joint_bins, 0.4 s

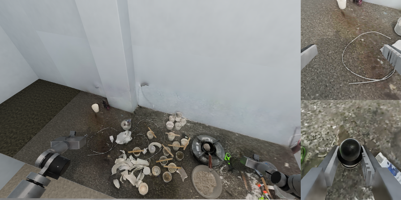R joints 124 -48 -24 41 -41 -21 -10, 419 -655 61, 58 -25 -77, -40 -92 0, 22. L joints -79 -90 105 -98 23 43 -25, 501 445 216, 74 4 -67, 3 -100 -2, 77. Torso joints 198. Base. Camera 81 -1 956, 71 0 -71, 0 -100 0

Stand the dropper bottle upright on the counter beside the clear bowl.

138 147 128 167 158 114 91 0 128 128 128 128 128 128 128 253 128 128 128 128
